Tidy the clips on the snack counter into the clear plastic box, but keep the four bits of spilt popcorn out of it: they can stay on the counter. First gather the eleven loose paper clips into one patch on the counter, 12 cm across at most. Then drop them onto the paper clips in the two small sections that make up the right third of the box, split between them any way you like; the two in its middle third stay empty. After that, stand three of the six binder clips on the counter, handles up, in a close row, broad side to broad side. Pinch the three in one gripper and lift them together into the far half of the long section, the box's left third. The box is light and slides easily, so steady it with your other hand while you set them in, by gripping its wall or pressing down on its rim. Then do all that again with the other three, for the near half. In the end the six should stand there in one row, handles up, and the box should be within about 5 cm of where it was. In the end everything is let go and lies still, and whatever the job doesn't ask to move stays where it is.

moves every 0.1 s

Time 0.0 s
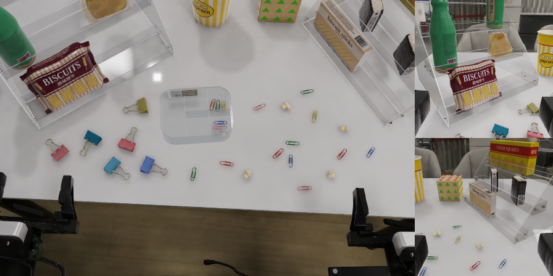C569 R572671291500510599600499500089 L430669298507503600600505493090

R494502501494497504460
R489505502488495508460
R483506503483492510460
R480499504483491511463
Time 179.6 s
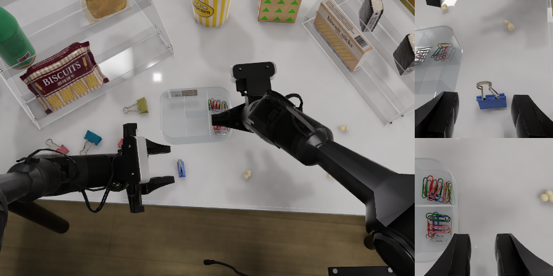C569 R520697334497591542600499508018 L482701312580555525508531405042

L483503504516497520500
L481504504515496521500
L480504505515496522500
L479505505514496523500
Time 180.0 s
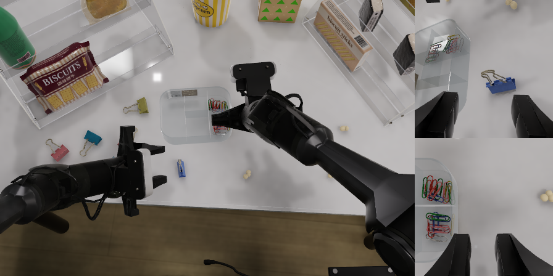C569 R520697334497591542600499508018 L478699312569563536500550413042

L477506506513496523500
L475506506512496524500
L474507506511496525500
L473507506510496527500
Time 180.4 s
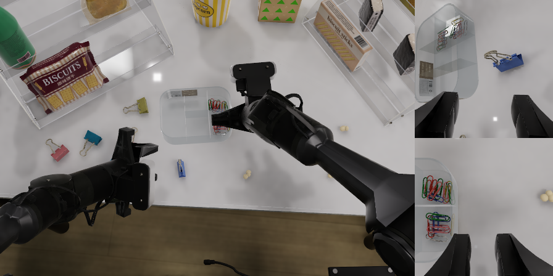C569 R520697334497591542600499508018 L475698312557568546490562422042

L472507506508496528500
L470508505506496529500
L469507506505496529500
L469504508505497530500
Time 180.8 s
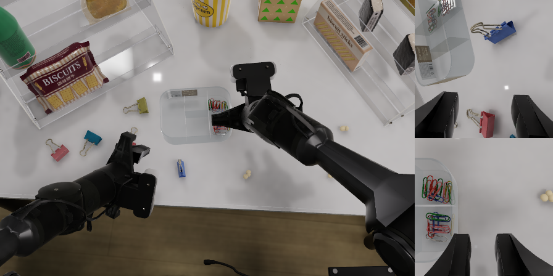C569 R520697334497591542600499508018 L469699312538575554473565429042

L469502509504497531500
L468503508501496531500
L467504507499495531500
L467505506497496532500
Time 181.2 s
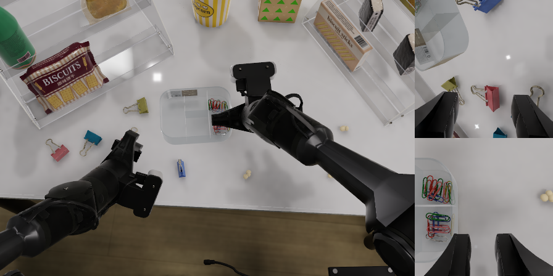C569 R520697334497591542600499508018 L464698314519580557457559432042

L467506505495496533500
L467506505493495534500
L467506504492494534500
L467506503491494533500
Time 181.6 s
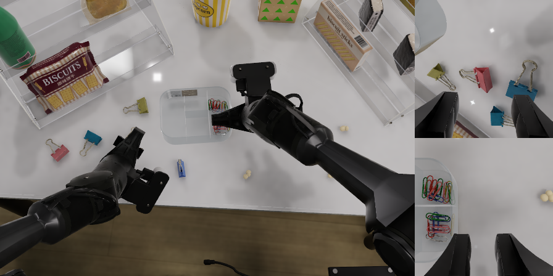C569 R520697334497591542600499508018 L460700315498585553446544428042

L467505502490494533500
L467503501488494534500
L467502500487494534500
L467501499486493534500
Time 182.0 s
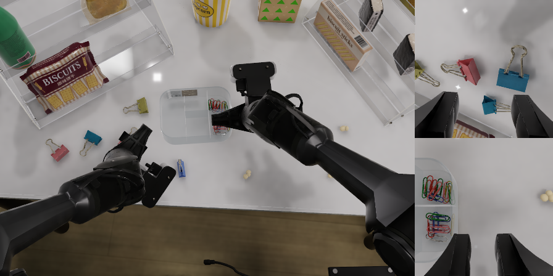C569 R520697334497591542600499508018 L457702317477587544440523423042

L467500498485493534500
L470497498489494527500
L473495496493496521500
L474493496496497517500
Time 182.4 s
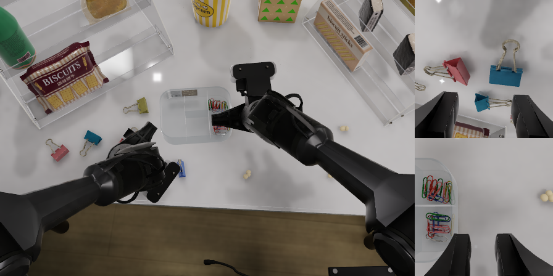C569 R520697334497591542600499508018 L456703317465586536440509420042

L474493496497497516500
L475495496498497516500
L475498496498497516500
L477500497498497514500
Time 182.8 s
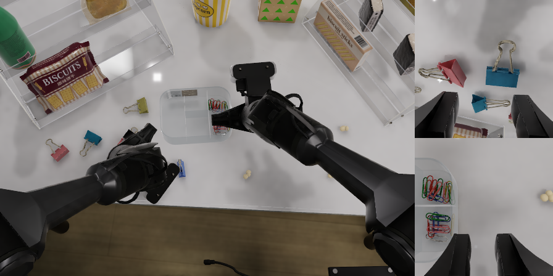C569 R520697334497591542600499508018 L455704317462586535440506420042

L477501497499497513500
L478499497499497512500
L478497497499497512500
L478496497499498512500
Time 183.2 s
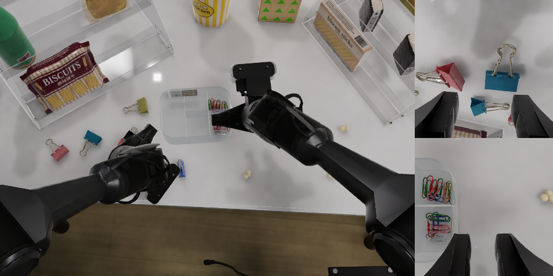C569 R520697334497591542600499508018 L455706317462586535440505420042

L478495497499498512500
L478495497499498512500
L478495496499497512500
L479495496499497511500
L482495496499497509500
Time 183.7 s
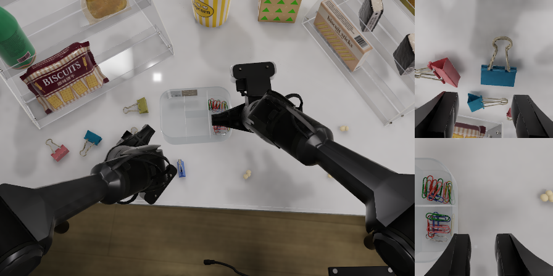C569 R520697334497591542600499508018 L452705317457583535440503420042

L486495496499497507500
L490497497499497505500
L494498498500498503500
L497499499
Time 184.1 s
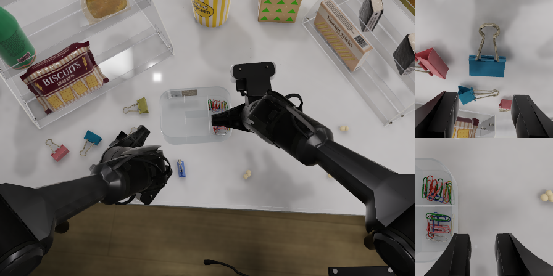C569 R520697334497591542600499508018 L450705317453581534441499419042

hold
hold
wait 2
L504507497
L508514495
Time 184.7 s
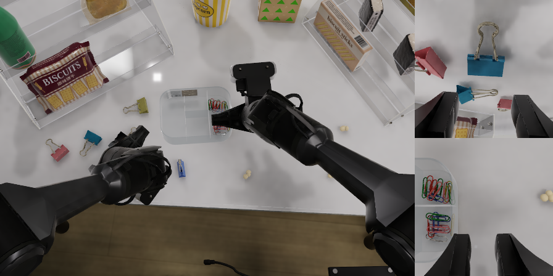C569 R520697334497591542600499508018 L449705316452581534442499419042

L510520495
L511522496
L509519498
L508516499500502498500
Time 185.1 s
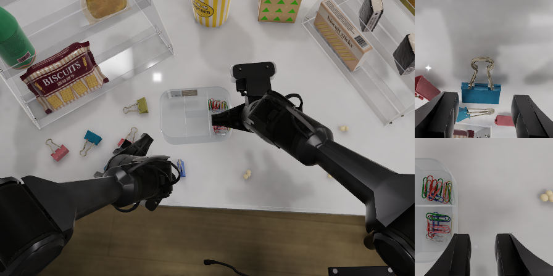C569 R520697334497591542600499508018 L450711315450580533443498418042

L506510499500502498495
L506506499500502498495
L505503499500502498495
L506503499499501498495
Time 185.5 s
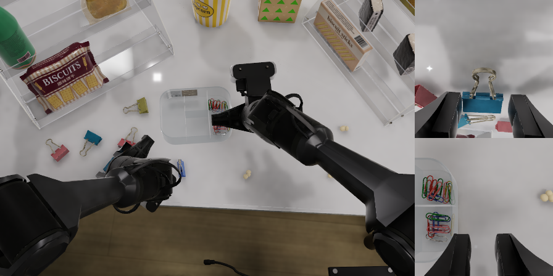C569 R520697334497591542600499508018 L450713315451580534442499418036

L505502499499501498495
L505502499499501498495
L505502499499501498495
L505502500500501498495
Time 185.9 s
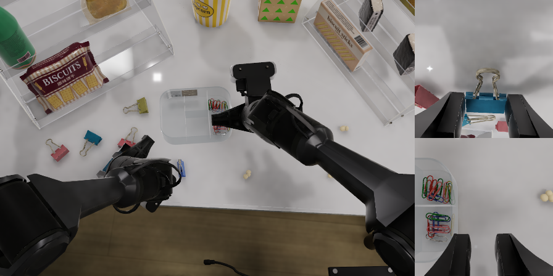C569 R520697334497591542600499508018 L450713315451580534442498419031

L505502500500501498495
L505502499500501498495
L504502500500501498508
L503491500
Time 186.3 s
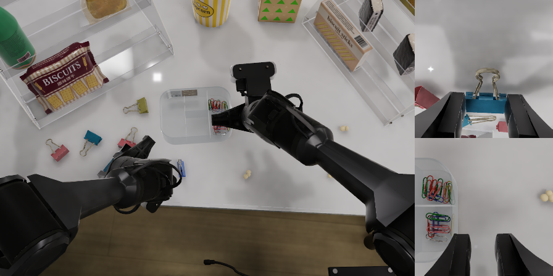C569 R520697334497591542600499508018 L451713315451581534441498419031

L503481500
L502482500
L498485500
L495490500500498503500
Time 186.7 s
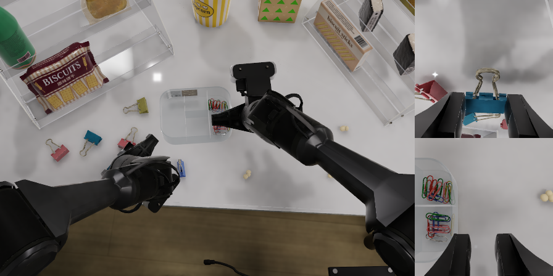C569 R520697334497591542600499508018 L453710314455583534440500420031

L494492500500498503500
L494492501501498503500
L494492501501498503500
L495493501501498502500
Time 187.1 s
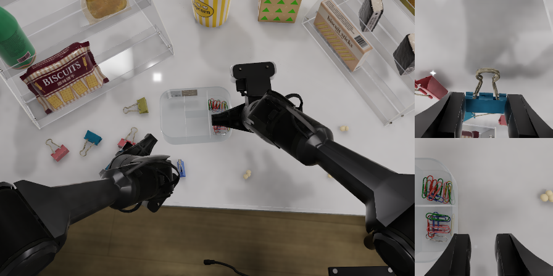C569 R520697334497591542600499508018 L453709314453582534440499420031

L496495501
L497498501
L498499501
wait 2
L505498500502502497500
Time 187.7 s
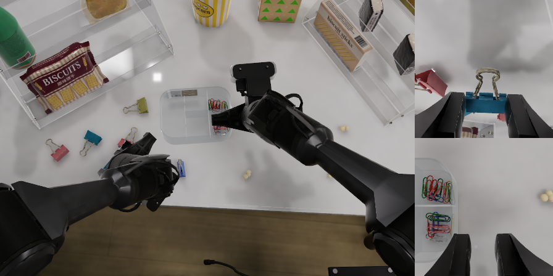C569 R520697334497591542600499508018 L452708314453581534441499419031

L511495499504504494500
L512495499508505488500
L512498498511506482500
L512501499511505478500
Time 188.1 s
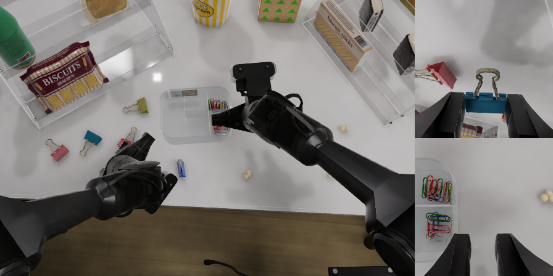C569 R520697334497591542600499508018 L454705314464584542439513422031

L513501499511504476500
L514501500510503475500
L515501500509502474500
L517501500507501473500
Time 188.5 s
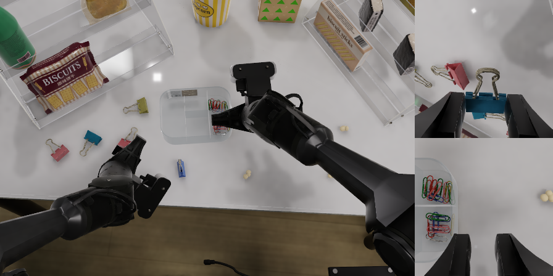C569 R520697334497591542600499508018 L456704313486585551444536425031

L519501500505501472500
L521501499504501471500
L523501498502500471500
L525500498500500470500
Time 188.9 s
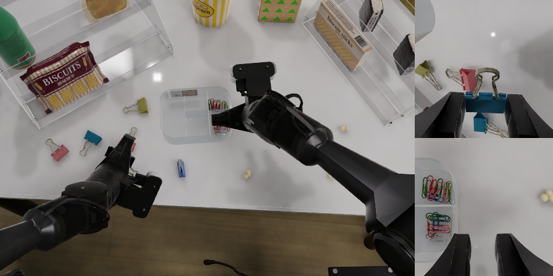C569 R520697334497591542600499508018 L458704313506583555458552426031

L527499497499500469500
L528498497497500469500
L529498496495500469500
L530497495492499469500
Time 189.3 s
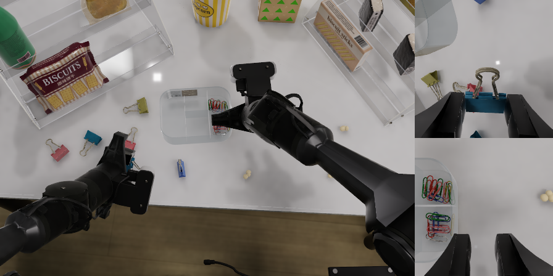C569 R520697334497591542600499508018 L462703314526580554475559423031

L531496495491499468500
L531496494488499468500
L530497493487500469500
L530497493484500469500
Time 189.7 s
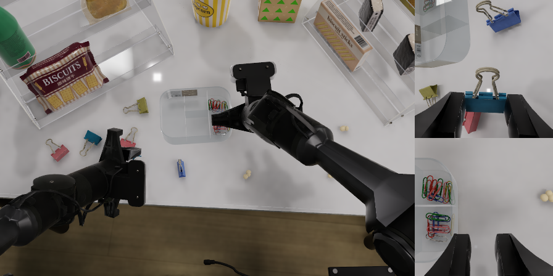C569 R520697334497591542600499508018 L466702313543576548493556418031

L530496493483500469500
L530494494482500469500
L530491496482500469500
L529489497481501470500
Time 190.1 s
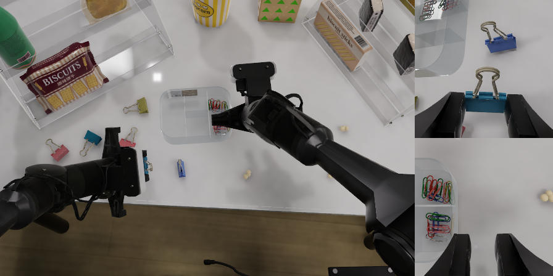C569 R520697334497591542600499508018 L470704313557573537506541409031

L528488497480501470500
L527487497479502470500
L526486496478502470500
L525485496477502470500
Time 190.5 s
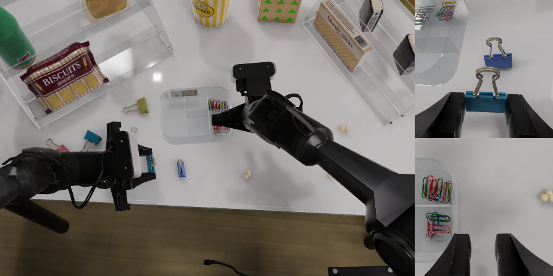C569 R520697334497591542600499508018 L473704313570567523513520403031

L524484496477502471500
L521483495483502476500
L519482495490502481500
L517482494494502484500
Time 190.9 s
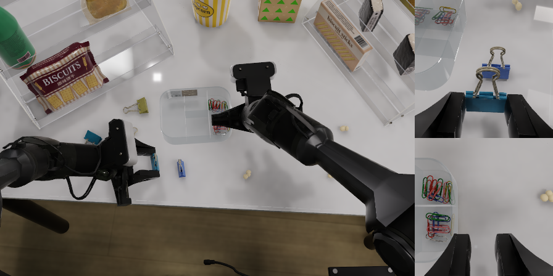C569 R520697334497591542600499508018 L474704314577562515515505401031

L517483494496503486500
L516482494496502486500
L516482494496502486500
L519491494497504487500
